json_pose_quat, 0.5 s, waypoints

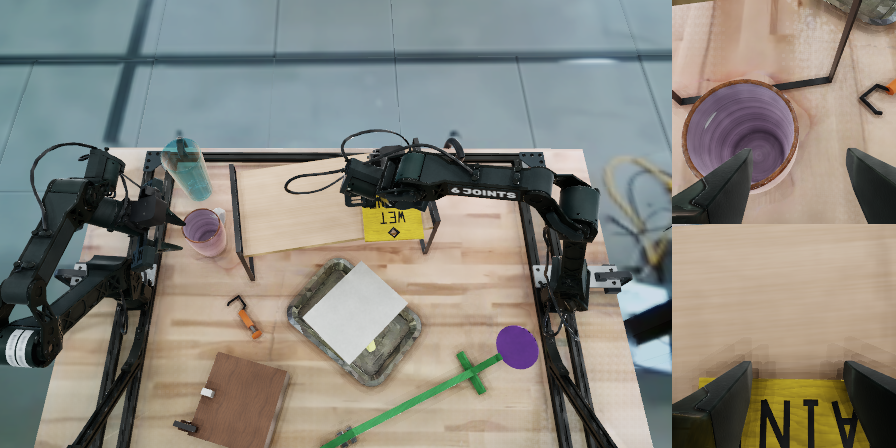R 193 -87 164, 52 6 -85, 10 -100 -1, 49. L 99 344 140, 5 -67 -74, -100 -4 -3, 49. Camera -312 4 1072, 43 1 -91, 1 -100 -1
{"right": {"position": [0.193, -0.087, 0.164], "rotation": [0.016, -0.961, -0.045, -0.271], "gripper": 0.049}, "left": {"position": [0.099, 0.344, 0.140], "rotation": [0.240, 0.670, -0.649, 0.268], "gripper": 0.049}}

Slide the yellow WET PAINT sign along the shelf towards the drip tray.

{"right": {"position": [0.176, -0.093, 0.164], "rotation": [0.011, -0.964, -0.049, -0.260], "gripper": 0.050}, "left": {"position": [0.098, 0.344, 0.139], "gripper": 0.050}}
